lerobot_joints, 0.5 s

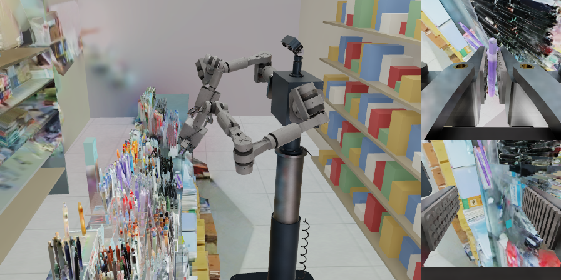R joints -5 94 50 -83 48 122 0, 428 -21 303, 36 -8 -93, 91 -20 37, 60. L joints 22 56 -38 -105 -72 63 -138, 503 139 240, 28 -55 -78, 78 -35 53, 8. Camera 556 1836 912, -10 -93 -34, -99 10 0
{"right_j1.pos": -5.3, "right_j2.pos": 94.4, "right_j3.pos": 49.8, "right_j4.pos": -82.8, "right_j5.pos": 48.4, "right_j6.pos": 121.9, "right_j7.pos": 0.2, "right_grip.pos": 74, "left_j1.pos": 22.1, "left_j2.pos": 56.3, "left_j3.pos": -38.0, "left_j4.pos": -105.2, "left_j5.pos": -71.7, "left_j6.pos": 62.8, "left_j7.pos": -138.5, "left_grip.pos": 10}

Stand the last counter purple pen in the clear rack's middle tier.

{"right_j1.pos": -5.2, "right_j2.pos": 94.3, "right_j3.pos": 49.7, "right_j4.pos": -82.5, "right_j5.pos": 48.2, "right_j6.pos": 121.7, "right_j7.pos": 0.0, "right_grip.pos": 74, "left_j1.pos": 17.3, "left_j2.pos": 38.1, "left_j3.pos": -30.7, "left_j4.pos": -112.3, "left_j5.pos": -64.2, "left_j6.pos": 64.8, "left_j7.pos": -110.4, "left_grip.pos": 2}
